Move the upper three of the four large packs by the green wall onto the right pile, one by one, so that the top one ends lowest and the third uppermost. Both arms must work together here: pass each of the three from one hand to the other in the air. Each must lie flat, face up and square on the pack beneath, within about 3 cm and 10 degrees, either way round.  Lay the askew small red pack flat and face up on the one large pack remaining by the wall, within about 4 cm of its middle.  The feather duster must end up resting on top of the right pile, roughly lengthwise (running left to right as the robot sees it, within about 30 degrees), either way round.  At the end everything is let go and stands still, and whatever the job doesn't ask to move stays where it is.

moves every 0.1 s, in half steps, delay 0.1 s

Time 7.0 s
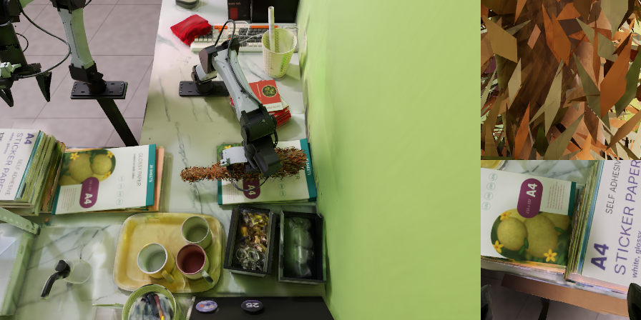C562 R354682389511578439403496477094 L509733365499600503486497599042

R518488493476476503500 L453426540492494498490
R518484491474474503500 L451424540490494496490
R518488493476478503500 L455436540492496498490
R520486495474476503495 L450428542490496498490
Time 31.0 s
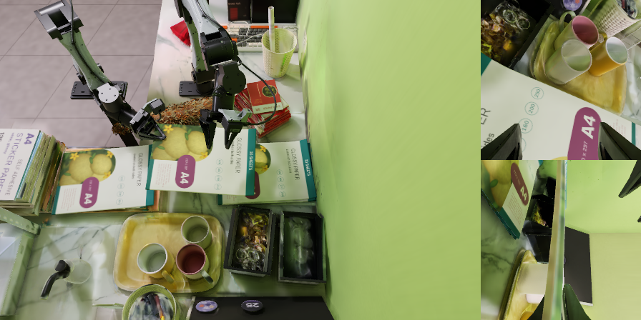C562 R439714379585511449507401490006 L486689357486562423416452476053

R434424511481490487495 L420480501484524545500
R425428515481488487495 L418492507488528550500
R418430509482490489495 L414498513492532552500
R424434511482490491495 L415498515492534552500
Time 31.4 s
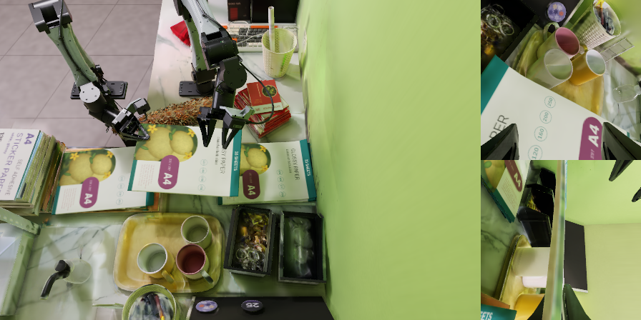C562 R427709377585509448504401491006 L485687356479554418424439479058

R428440513484488491495 L413498517494536554500
R430442513484486493495 L411498519494536554500
R432446511484486495495 L411494521494538554500
R432448509484486495495 L411494523494538554500
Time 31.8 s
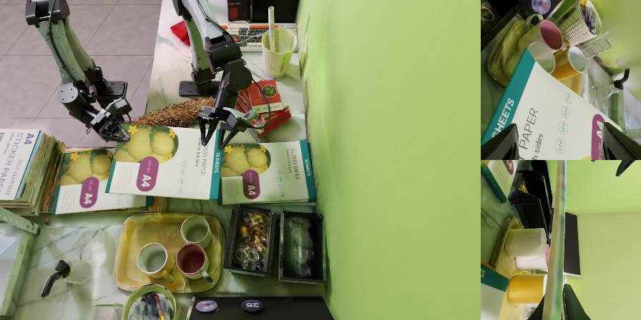C562 R414706374585507448502400490006 L482689357468547418435426483058

R434444507482486497495 L413492525494538554500
R434438503482486497495 L413492527494538554500
R434436501480486497495 L413490527492540554500
R430436499480486499495 L413490529492540554500
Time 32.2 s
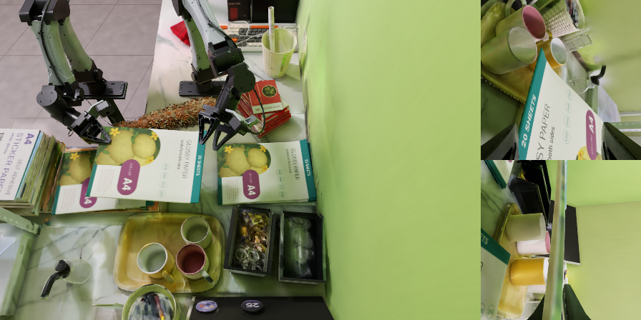C562 R402703371585505447500400490006 L479690358457538418450415486058

R428444499482486499495 L415488531492540556500
R430452499486486501495 L415492533492540556500
R440464500490486500495 L417494533492540552500
R456472506492486502495 L421494531492540544500
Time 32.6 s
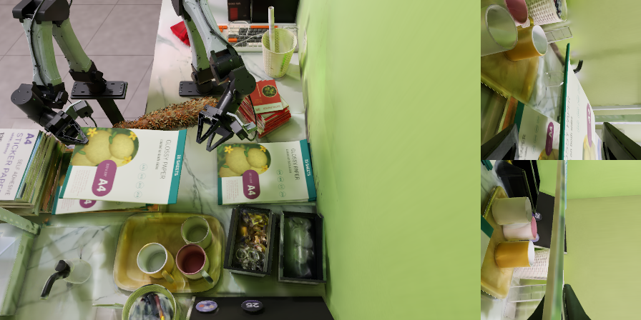C562 R389697367585502448499400495006 L476692359448526419469406490058

R478478513492488502495 L423498531492540542500
R491482514492488502495 L427506531491540538500
R497486514492490502495 L429518531493538536500
R496486512492492502495 L433516529497538528500
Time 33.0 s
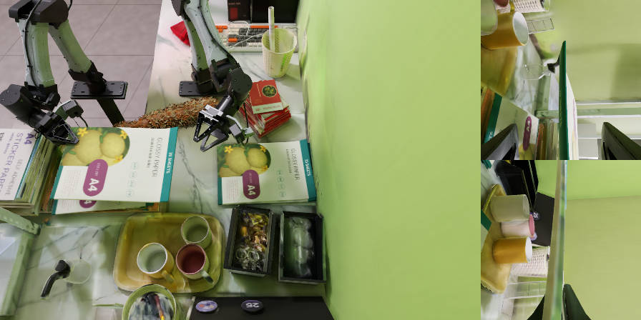C562 R386697367587501451498400495006 L473693360442513419483402496058

R496484510492496502495 L435514528497536524500
R496484508492496502495 L435512528497536522500
R496484508492496502495 L435520530501536522500
R496484508492496502495 L435528530503538520500
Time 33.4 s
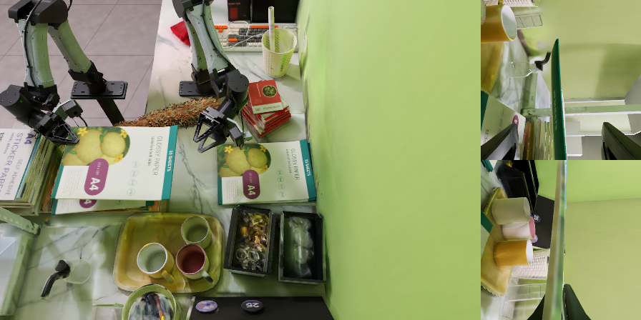C562 R386696367587501451498400495006 L472694360441506420492400499058

R498486508492498502495 L435528530503538520500
R500488506492498502495 L435524532503536516500
R500488506494500502495 L437522532504536512500
R500488504494500502495 L439516532504534508500
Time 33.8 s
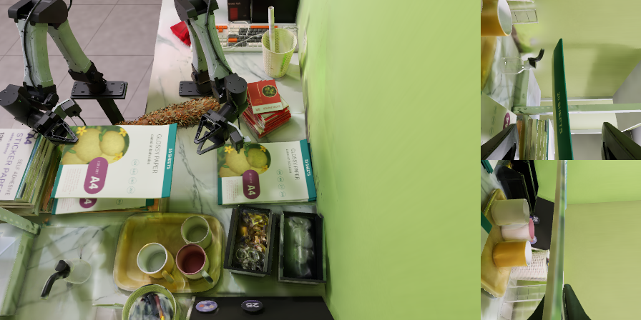C562 R385696368588501453499400496006 L471696360440500420499400501058

R500490504 L439518530504534506500
R500496502 L441524530508534504500
L441530530510534504500
L447528528510530504500
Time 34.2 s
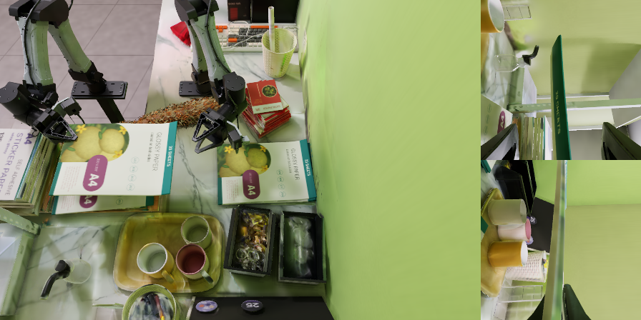C562 R386694368588500453500400498006 L468695361435499424499400502058

L463522523508524504500
L477514517506518502500
L486506513502512502500
L492500508502506500500
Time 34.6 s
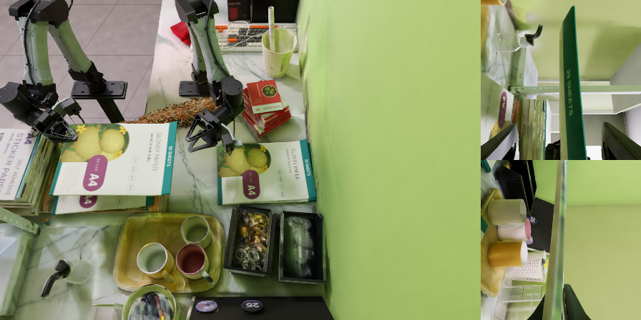C562 R386694368588500453500400499006 L464698364429500429501400499058

L496498504
hold
L500496500
L500494500
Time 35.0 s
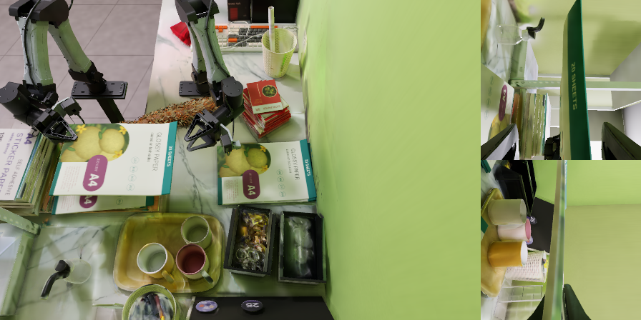C562 R386694368588500453500400498006 L464699364428501430502400497058

L500492500
L500492498
L502492498
L502494498
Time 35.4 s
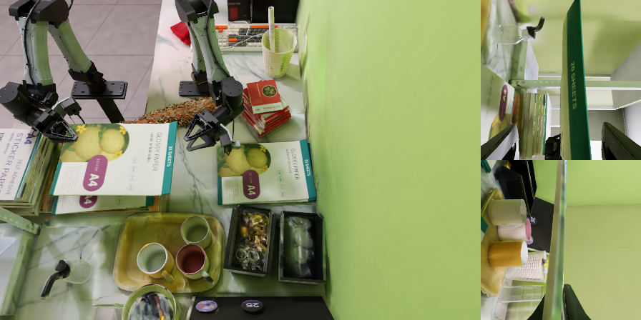C562 R386695368588500453500400498006 L463698364428501431501400498058

L502496498
L502496498
L502498498
hold
L496500494500502500500
L490500490
L473500481500506502493
L461500471502508504493
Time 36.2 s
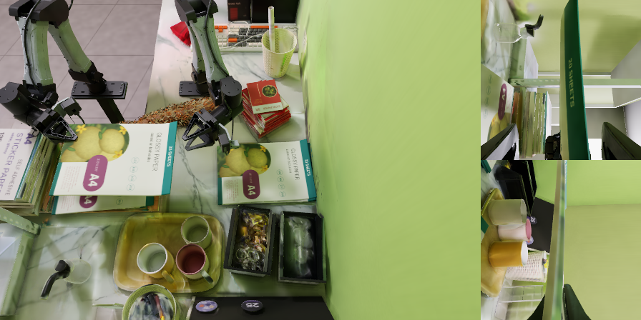C562 R385695368588501453500400498006 L461698364427501432501400498056

L455500462502508504489
L454502458504506506493
L471500465504504504495
L483500471
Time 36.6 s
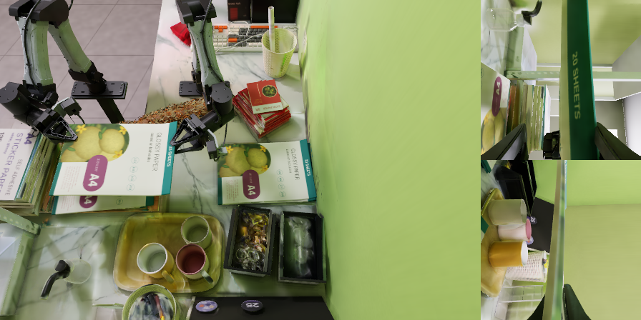C562 R385695368588501453500400498006 L452698360422501437502400497045

L497500480502498502460
L503504484504498504460
L506508488504498504474
L504508488504498504494
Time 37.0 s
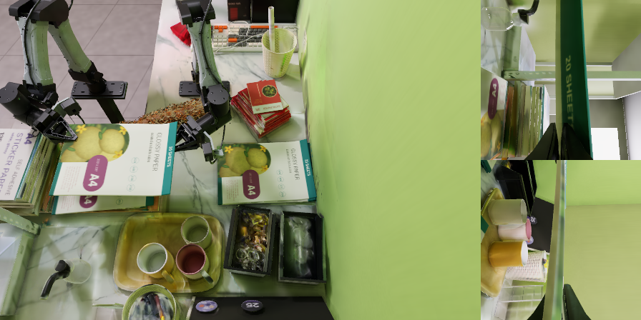C562 R385695368588501453500400498006 L451697359422500437501400498006

L506508488504498504494
L506508488506498504494
L506508490506498504494
L504508494506498504494
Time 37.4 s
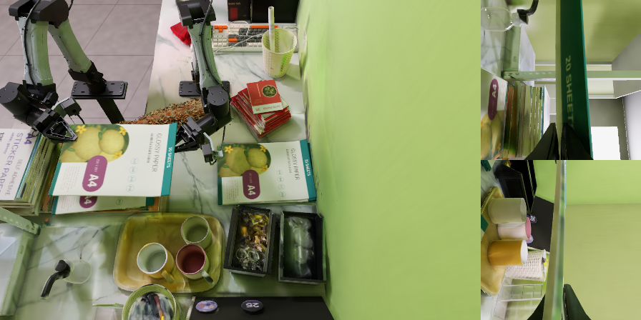C562 R385695368588501452500400499006 L451697358422500438501400499006

R500500502502500498540 L504506496506498504494
R502500502502498498540 L504506496506498504494
R495502518502504498535
R489506532504510500508 L498486504494500498494
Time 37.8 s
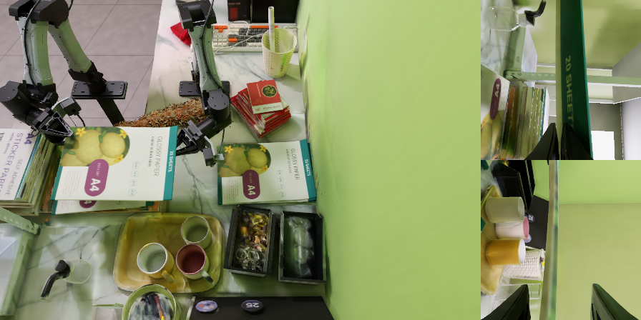C562 R385694368588500452499400500048 L452701357424502436504400492006

R484506549504518500507 L496482506490502496494
R482504551502522500500 L496482508490504496494
R482510549504522500505 L496482508490502496494
R478516541508524498500 L496482506490502496494
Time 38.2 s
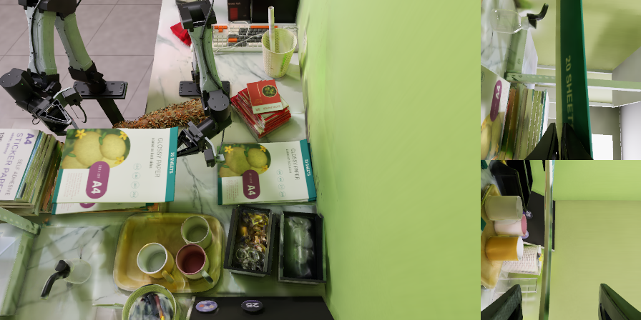C562 R383692378584499445500400503055 L452701356424502435504400492006

R477518537510524498505 L496484508490502496494
R477518535510524498500 L496488506492502496494
R481518529512520496500 L481512515494500494494
R483518521512518496500 L465538521498498490494
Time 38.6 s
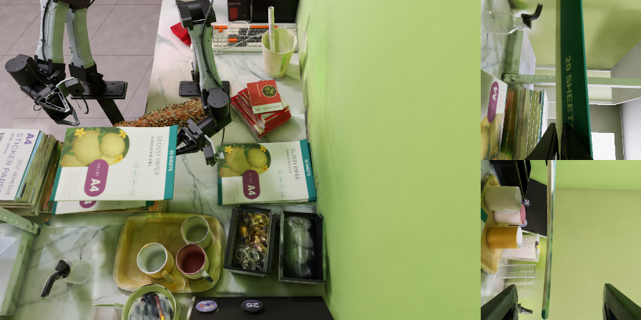C562 R380691386578498437501400505060 L452698357424500435503400497006

R488518508514514495500 L451560526498494488494
R490518500514510495500 L445570526497490484494
R492518496514508495500 L453566520495486484494
R492516494512506496500 L459564516493484482494
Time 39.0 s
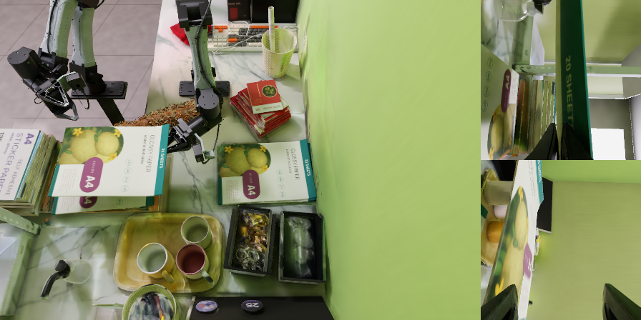C562 R380690388576498435501400503060 L442709364423506437497400495006

R494512494510506498500 L462560511489482482494
R494510494508506498500 L470548505489484484494
R494506496508506498500 L474552499492486488494
R494504496506506498500 L482556489494488492494
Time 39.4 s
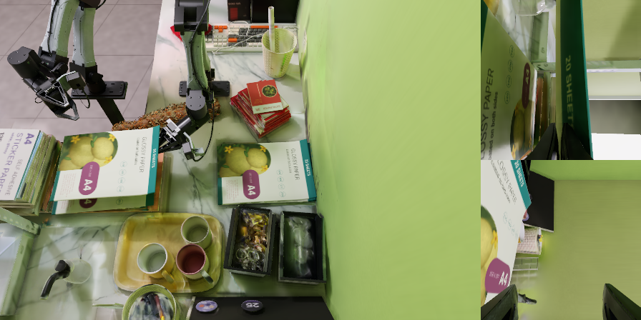C562 R380690389575499434500400502060 L434716367426509434490401498006

R492504494506506498500 L490548488496488496494
R492504494506506498500 L490542490496490496494
R492504492508506498500 L492528492492494498494
R494504494508504498500 L490524490490496498494
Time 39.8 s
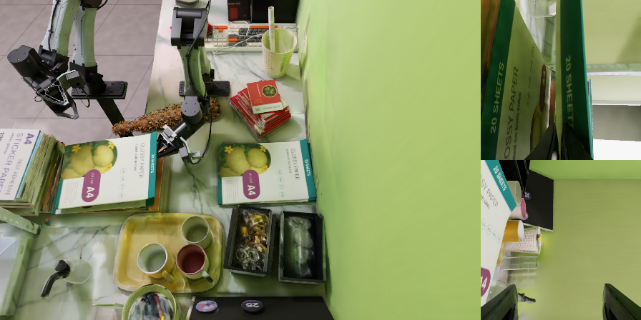C562 R380690389575499434500400502060 L432724367428511431488401496006

R494502492506504498500 L492526492494496500494
R494500492506504500500 L492522496494496500494
R494498492504504500500 L494516496494496500494
R494496494504506500500 L496518498
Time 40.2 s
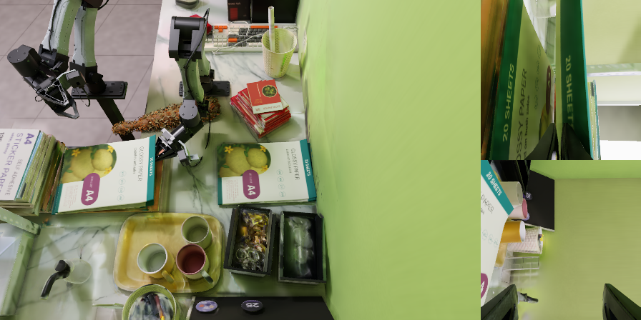C562 R380690390575499433499400500060 L430728366429510431488401498006

R494496494 L496520498
R494496494 L496518498
R494498492 L496516500
R492498490 L498514500
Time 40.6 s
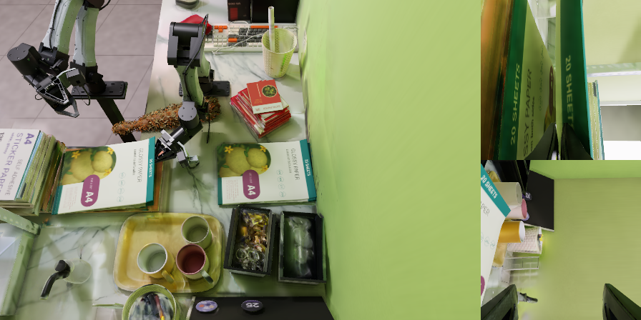C562 R380689390574499433499400500060 L430729366429510430487401499006

R492500490 L500512500
R492498490 L500514500
R494500490 L500512500
R494498490 L500512500
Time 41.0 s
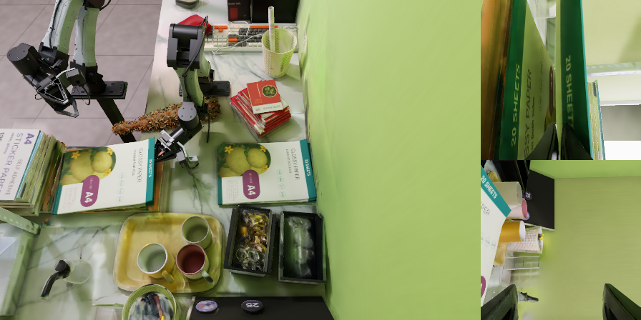C562 R380689390574500433499400499060 L430729366429509430487401500006

R494500492 L500512500
R496502494 L500512500
R498504496 L500512502
R498504496 L500506502
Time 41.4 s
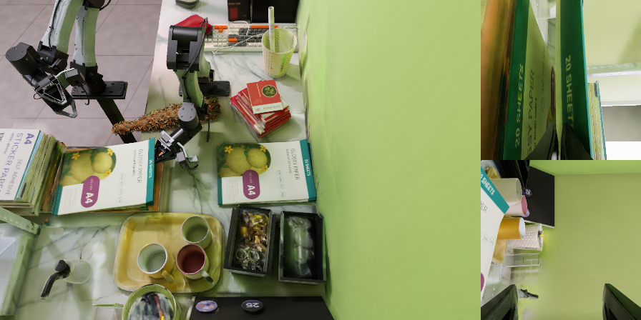C562 R379689389573500432499400499060 L430731366429510430487401499006

hold
hold
hold
hold
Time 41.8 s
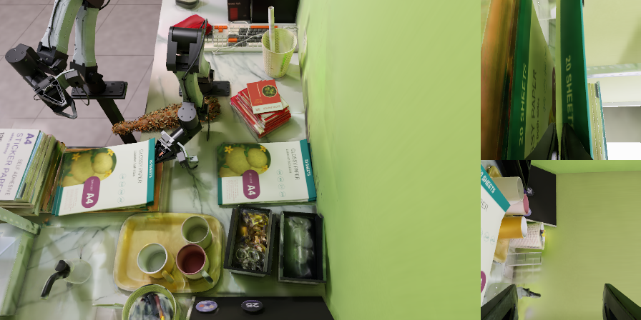C562 R379689389573501431499400498060 L430731366430509429487401500006

hold
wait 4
L500502500502500496514
L500502500502500492510
L498502500503500482514
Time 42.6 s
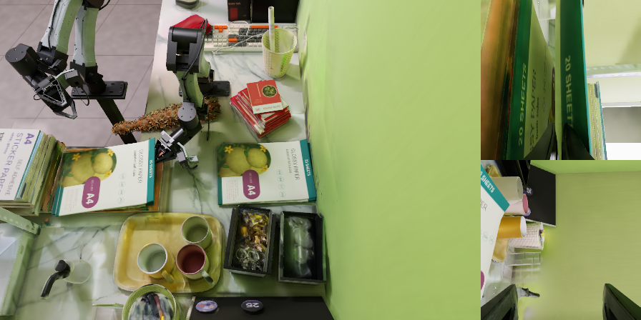C562 R379689389573500431499400499060 L430731366430509429488401499016

L498504500505500470500
L498510500506500458511
L498520498510498452508
L500534496514498445512
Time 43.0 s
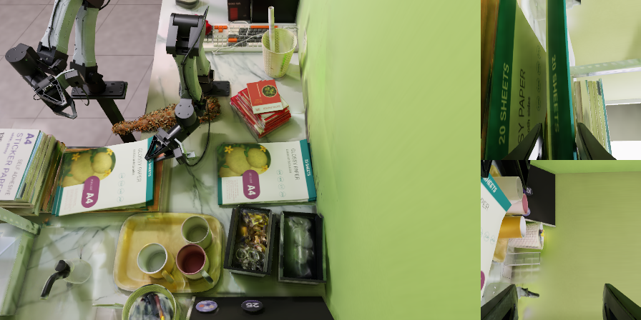C562 R379689389573500431499400499060 L429726366431516429476403502028

L502542500518498441508
R502500502 L508544502518498447508
R504500502 L514542505518498453500
R522506501500498500500 L528540509515498465500
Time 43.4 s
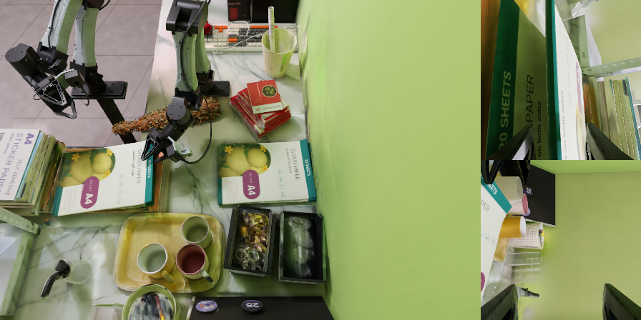C562 R379689389573500431499400499060 L428728365437532429456410499038

R538512503 L540532508513500475500
R552518502502496500500 L544520508507500484500
R552526502 L546510508506502488500
R548534498506502500500 L542498510504504492500
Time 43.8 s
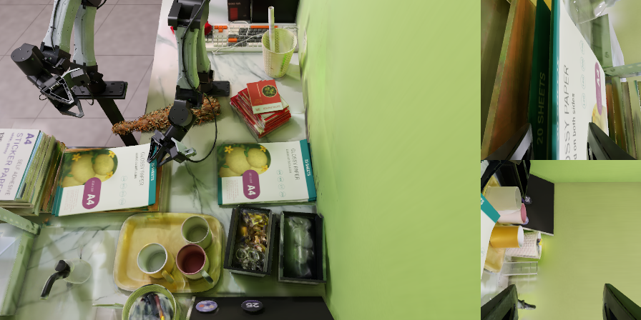C562 R387689390576500435500400500060 L434731365442539429449414495038

R546536496506504502500 L541498516506508494500
R544536494506506502500 L545498518510506492500
R544536496504506502500 L547498518514506489500
R542540496504506504500 L543502516517504481500
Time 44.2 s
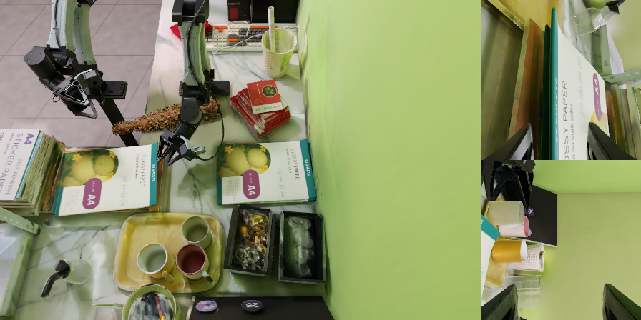C562 R396691390578501438500400499060 L442727365443538427448415496038

R542536494504506504500 L541512514521502475500
R544534492502506504500 L539528519529502469500
R544534494502506506500 L543542520533498463500
R546536494500506506500 L549546520536496459500
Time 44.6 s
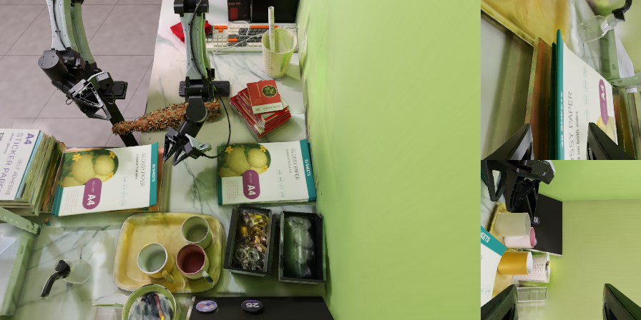C562 R405695391580504440502400496060 L448725363448546428439421493038

R546534494500506506500 L553546522536496457500
R548534494500506506500 L557544522538496455500
R550532494498506506500 L559546524540498452500
R554530496496506506500 L561554528546500450500
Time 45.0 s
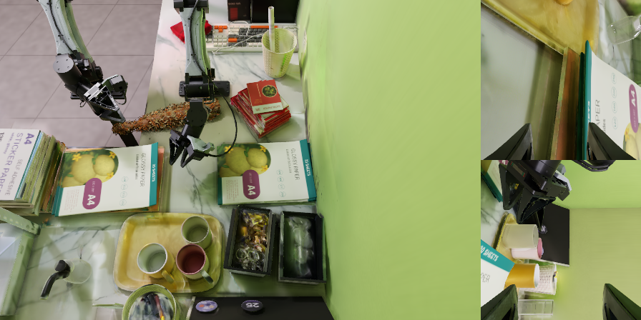C562 R414699391581507442505400495060 L454725361461560431426434485038

R556528496494506506500 L563560532550502448500
R558522494494504506500 L565562538554506448500
R558518494492504506500 L566558542554508448500
R562510492490504504500 L566554544556512448495
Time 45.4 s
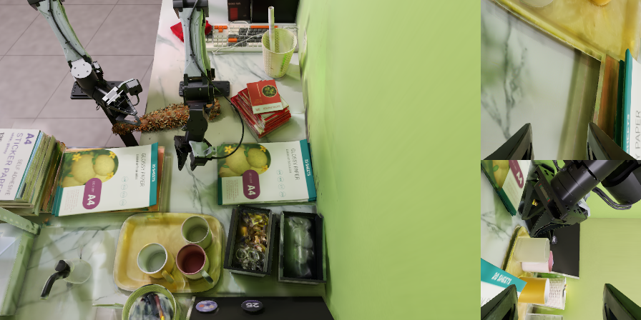C562 R425706392582513444510401492060 L462729358476576440414455478038

R566502491486502505500 L564552546558514448495
R566500491486502505500 L564550550560516450500
R566500489486502503500 L564546554560518452500
R566504491488502502500 L562544558562520454500
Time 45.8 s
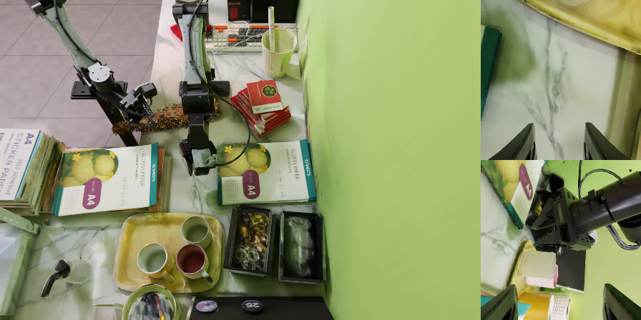C562 R437710392583516446515401494060 L469732356491588454405479477034

R566510493490500502500 L562540558564522456500
R566512493492500502505 L560536560564524458500
R566512493492500500505 L560534562566526457500
R566516495492498500505 L559534566567526461500
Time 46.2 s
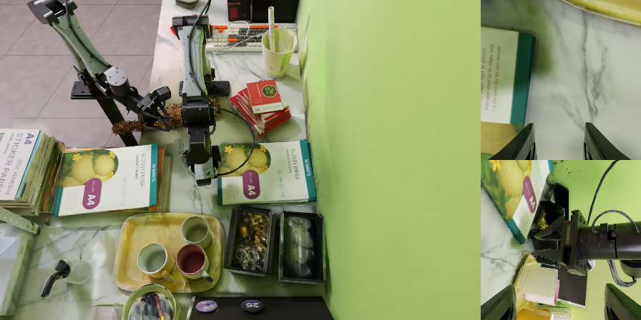C562 R450714392583518448518402495065 L477735355508596472401504485034

R566518495492498500500 L557534566565526466500
R566518497494496500500 L547544566555520474500
R568516497494496500500 L537552567547514482500
R568518499494496500505 L528552565540510488500
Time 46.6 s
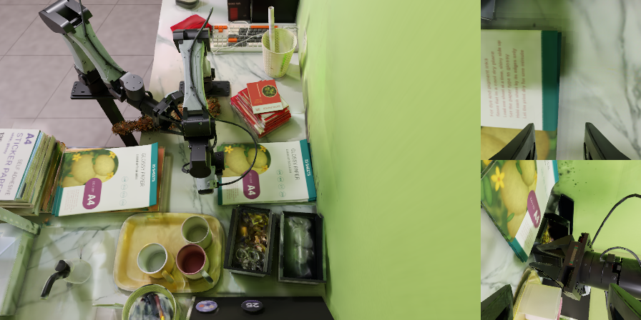C562 R460718391585519450520402496067 L482740355517597482401516493034

R562518500494496500505 L520550559534506493500
R546516500 L516544559532506495500
R536514501496498500500 L514540557530504497500
R532510501 L512536556528504497500
